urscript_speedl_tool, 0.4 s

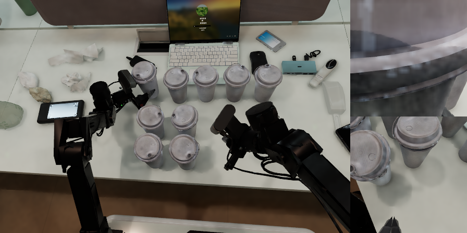R 60 715 291, -56 74 37, 57 1 82, 0. L -199 844 580, 83 13 54, 54 2 -84, 67. Camera 930, -10 88 46, 99 11 0

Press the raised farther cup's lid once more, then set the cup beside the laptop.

speedl(in_tool([0.000, 0.000, -0.001, 0.00, 0.01, 0.00]), a=5) # right
rq_move(255) # right
speedl(in_tool([-0.026, -0.006, 0.004, 0.02, 0.00, -0.01]), a=5) # left
rq_move(110) # left
